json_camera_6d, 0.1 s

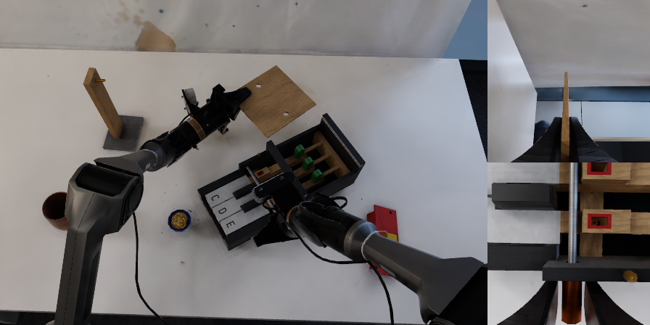R 81 125 833, -16 17 97, 88 -43 22, 19. L 1 -158 929, 76 -58 28, -1 -45 -89, 4. Camera 875, 0 -46 -89
{"right": {"position": [0.081, 0.125, 0.833], "rotation": [-0.453, -0.888, 0.086, 0.878, -0.427, 0.216], "gripper": 0.019}, "left": {"position": [0.001, -0.158, 0.929], "rotation": [-0.647, -0.677, 0.351, -0.011, -0.451, -0.892], "gripper": 0.004}}

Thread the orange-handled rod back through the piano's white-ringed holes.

{"right": {"position": [0.078, 0.120, 0.833], "rotation": [-0.447, -0.892, 0.064, 0.878, -0.424, 0.222], "gripper": 0.028}, "left": {"position": [0.001, -0.158, 0.929], "rotation": [-0.648, -0.676, 0.351, -0.012, -0.452, -0.892], "gripper": 0.000}}
